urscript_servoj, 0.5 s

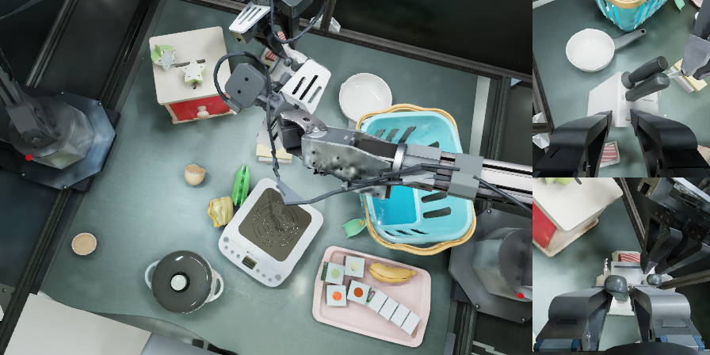R joints -4 19 3 -57 51 40, 179 43 162, 67 38 -63, 74 -35 58, 14. L joints 47 19 1 -39 61 88, 270 54 137, -22 -55 -81, -90 43 -4, 20. Camera -119 -10 719, 22 6 -97, 27 -96 1
servoj([-0.0699, 0.3250, 0.0484, -1.0010, 0.8917, 0.6981]) # right
rq_move(197) # right
servoj([0.8168, 0.3321, 0.0132, -0.6764, 1.0621, 1.5392]) # left
rq_move(172) # left

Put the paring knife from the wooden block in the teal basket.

servoj([-0.0591, 0.3066, 0.0479, -1.0041, 0.8933, 0.7010]) # right
rq_move(255) # right
servoj([0.8159, 0.3418, 0.0171, -0.6662, 1.0675, 1.5353]) # left
rq_move(174) # left
